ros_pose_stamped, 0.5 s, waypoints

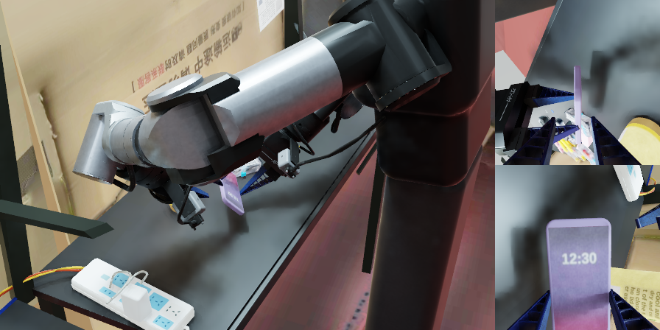R 307 95 74, 43 64 -64, 54 39 75, 56. L 303 178 121, -32 -63 -71, 58 45 -67, 36. Camera -250 1036 919, 39 -71 -59, -88 -48 0
right_pose: {position: {x: 0.3066, y: 0.0951, z: 0.0738}, orientation: {x: 0.361, y: 0.830, z: 0.418, w: 0.076}}
right_gripper: {position: 0.0562}
left_pose: {position: {x: 0.3028, y: 0.1780, z: 0.1208}, orientation: {x: -0.356, y: -0.852, z: 0.382, w: 0.029}}
left_gripper: {position: 0.0357}

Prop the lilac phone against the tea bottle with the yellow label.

right_pose: {position: {x: 0.3079, y: 0.0958, z: 0.0751}, orientation: {x: 0.361, y: 0.830, z: 0.419, w: 0.077}}
right_gripper: {position: 0.0158}
left_pose: {position: {x: 0.2844, y: 0.1447, z: 0.0788}, orientation: {x: -0.356, y: -0.852, z: 0.382, w: 0.029}}
left_gripper: {position: 0.0349}
